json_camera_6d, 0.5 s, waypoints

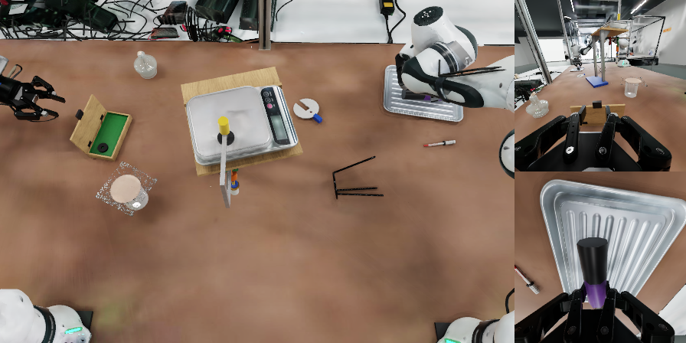R 579 -256 1197, 43 39 81, 6 -91 41, 40. L -584 -189 1066, 94 29 15, -22 90 -37, 45. Camera 1023, -1 -42 -91
{"right": {"position": [0.579, -0.256, 1.197], "rotation": [-0.903, 0.128, 0.410, 0.057, -0.910, 0.410], "gripper": 0.040}, "left": {"position": [-0.584, -0.189, 1.066], "rotation": [0.240, -0.315, -0.918, -0.224, 0.903, -0.368], "gripper": 0.045}}

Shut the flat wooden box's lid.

{"right": {"position": [0.579, -0.255, 1.209], "rotation": [-0.910, 0.131, 0.393, 0.043, -0.914, 0.404], "gripper": 0.000}, "left": {"position": [-0.583, -0.188, 1.072], "rotation": [0.251, -0.353, -0.901, -0.210, 0.889, -0.406], "gripper": 0.045}}
